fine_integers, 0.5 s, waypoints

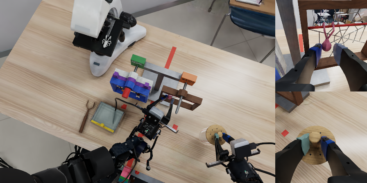R 299 -242 125, 69 49 -53, 60 -80 2, 17. L 354 -43 129, 97 -23 -1, -23 -97 7, 19. Camera 160 -3 820, 25 10 -96, 38 -93 0
29941,-24192,12450,-23944,-8095,-13297,1686,35439,-4338,12930,20906,-1722,20501,1879

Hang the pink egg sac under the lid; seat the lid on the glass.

29927,-24200,12454,-23940,-8101,-13304,0,35519,-4464,13197,20893,-1723,20501,1412
